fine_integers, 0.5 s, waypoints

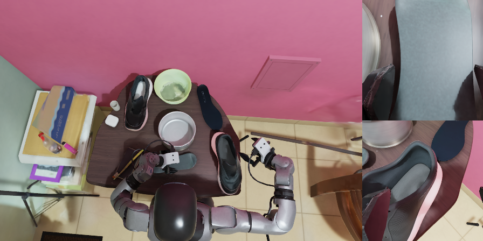R 270 -276 177, 55 58 -60, 72 -70 -1, 79. L 226 27 37, 7 -63 -78, -99 -13 1, 72. Camera 51 -5 1140, 33 0 -94, 0 -100 0
26967,-27649,17653,-23285,-9723,-11622,7937,22564,2749,3683,19605,-17095,6841,7177

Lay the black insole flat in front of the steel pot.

26925,-27661,17670,-23271,-9723,-11631,7932,22548,1400,3035,19384,-17113,6942,4641
